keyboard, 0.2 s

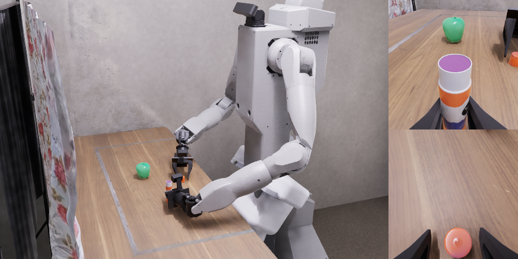R -56 894 1786, 2 70 -71, -100 0 -3, 51. L -107 873 1590, -50 17 85, 86 0 51, 26. Camera 918, 0 34 94, 100 0 0

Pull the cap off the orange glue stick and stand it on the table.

R> d3 r12 s2 z2 L> x26
